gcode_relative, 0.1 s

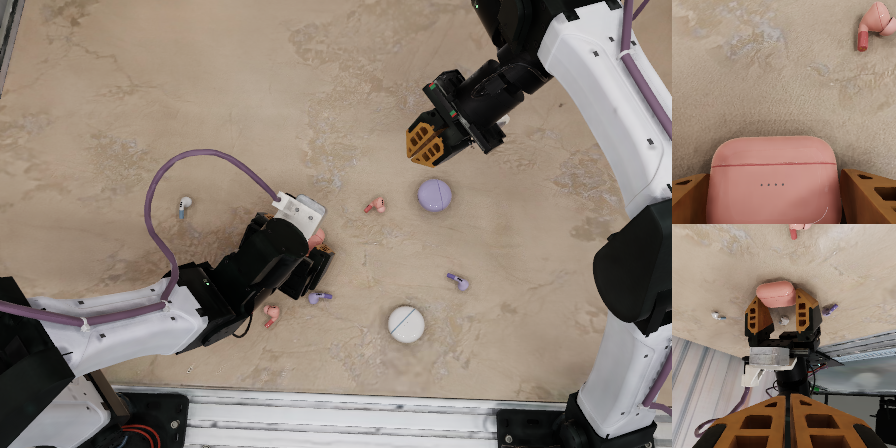R 316 -75 181, -31 59 -74, -78 -61 -16, 0. L 255 71 13, 61 -33 -72, -48 -87 -1, 60. Camera 18 16 802, 31 0 -95, 4 -100 1

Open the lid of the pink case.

T2 G91 G1 X0.0 Y-0.6 Z8.2 A0.0 B0.0 C0.0 S53.8
